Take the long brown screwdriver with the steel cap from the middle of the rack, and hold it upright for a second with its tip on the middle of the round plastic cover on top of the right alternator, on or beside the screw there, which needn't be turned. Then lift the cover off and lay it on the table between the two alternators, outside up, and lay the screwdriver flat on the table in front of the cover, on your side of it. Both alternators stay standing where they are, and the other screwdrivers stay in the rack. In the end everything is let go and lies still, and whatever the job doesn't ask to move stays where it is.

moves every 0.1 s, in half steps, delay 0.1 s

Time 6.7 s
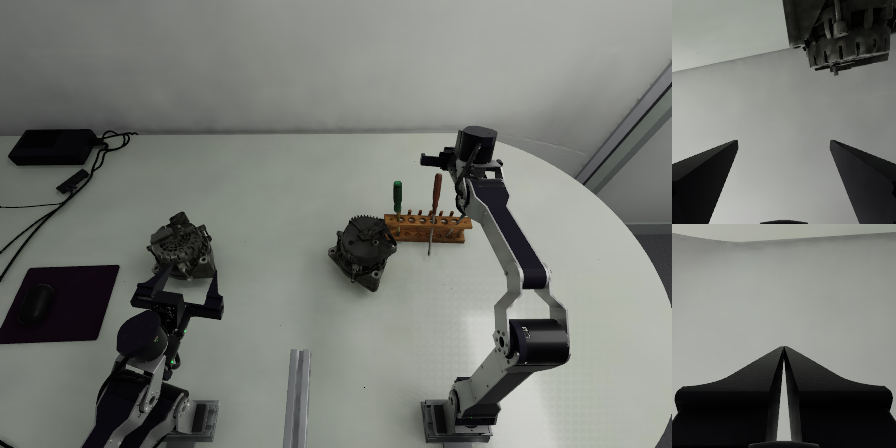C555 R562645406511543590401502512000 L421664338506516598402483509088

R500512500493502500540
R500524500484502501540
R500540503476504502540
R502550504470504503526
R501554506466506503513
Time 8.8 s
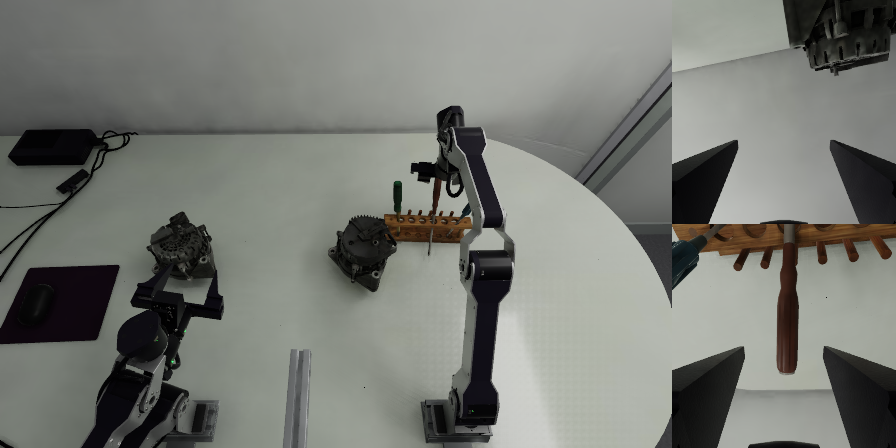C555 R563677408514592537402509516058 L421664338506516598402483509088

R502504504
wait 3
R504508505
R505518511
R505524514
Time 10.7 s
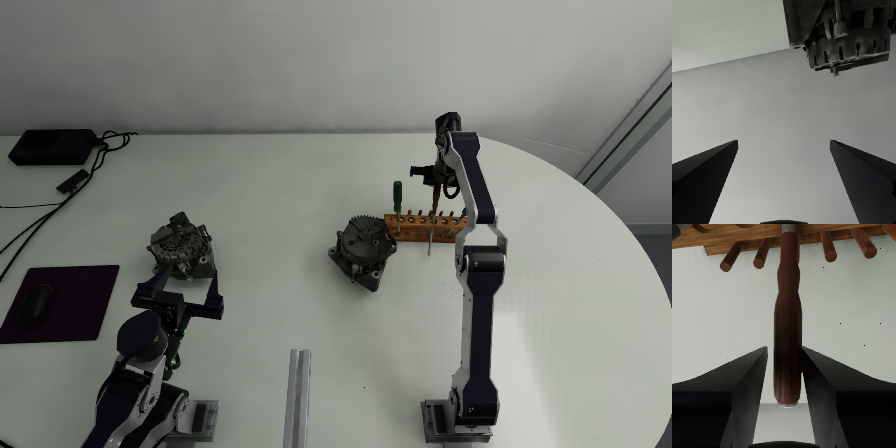C555 R565686413513593535402508516021 L421664338506516598402483509088

R499500502500500500483
R499500502500500500483
R500502500500500500483
hold
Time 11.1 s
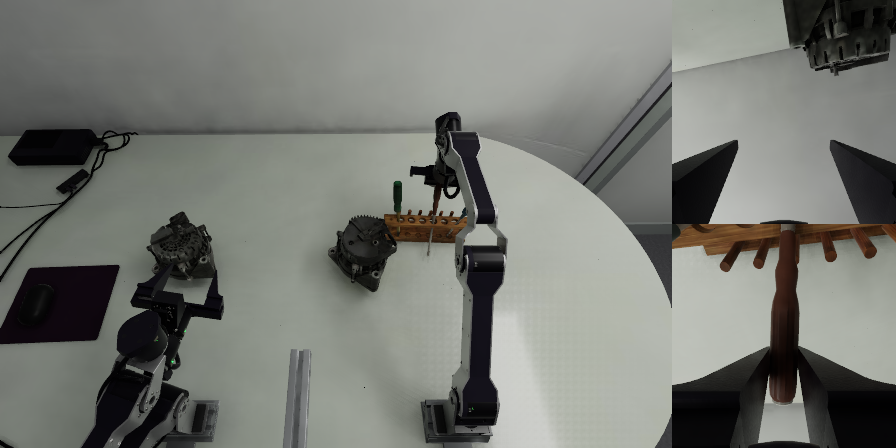C555 R565686413513593535402508516018 L421664338506516598402483509088

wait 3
R500488503508500499490
R500478503516500499490
R498462499524500498490
R499448494531500495490
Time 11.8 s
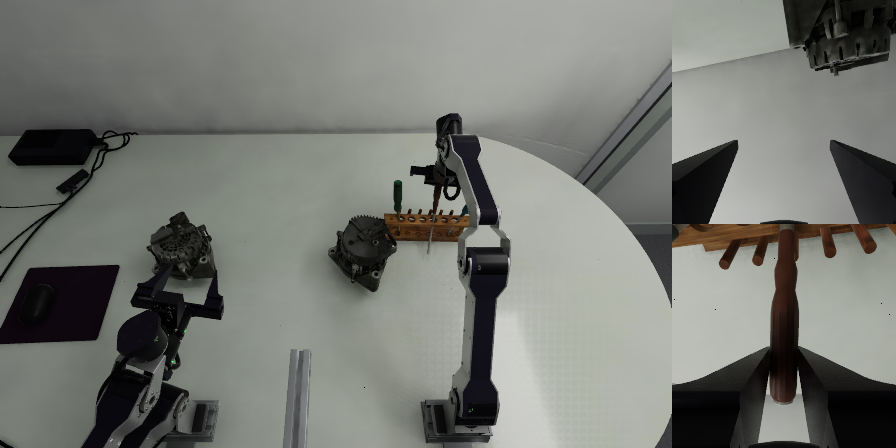C555 R565684414513590541402507517018 L421664338506516598402483509088

R500434490535500496490
R496434482535500496490
R495434476533500495490
R494430471533498495490
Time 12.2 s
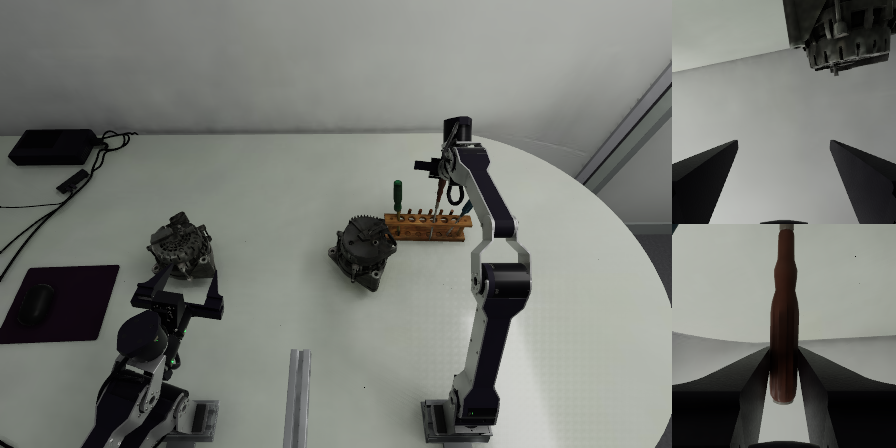C555 R565671414516576563402505519018 L421664338506516598402483509088

R496458478520498497490
R496460475517500497490
R494444474524500498490
R493452475518498498490
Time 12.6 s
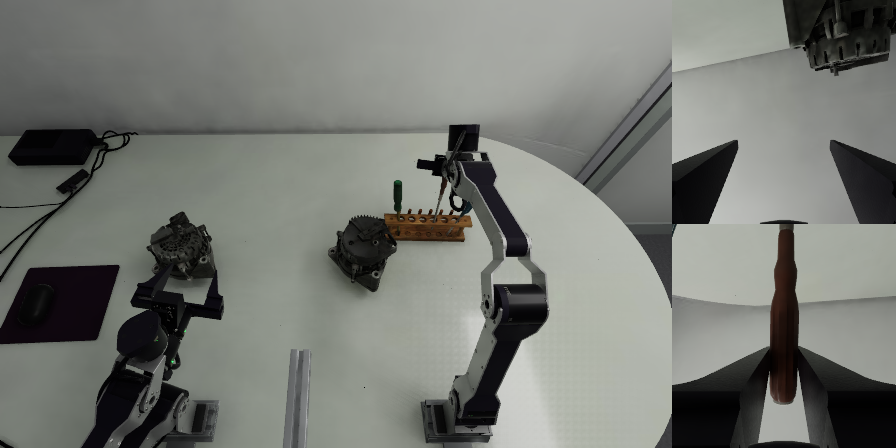C555 R565661410518563575402504520018 L421664338506516598402483509088

R495446476518496498490 L510496503494504501500
R495440476521496498490 L524494505489508502500
R496444478518496498490 L524494505490508503500
R488442479516492499490 L533494506488512503500
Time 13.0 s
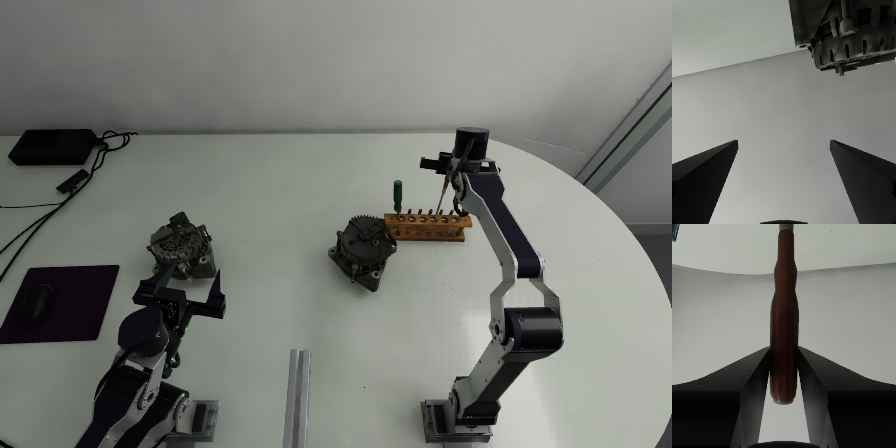C555 R565651406517552584402502519018 L423663338509520598402483512088

R481436479514488498490 L541492508480516503500
R481432482516488499490 L546490508480516503500
R471430479514488501490 L546488508482516504500
R463432476510488500490 L546492508479518505500
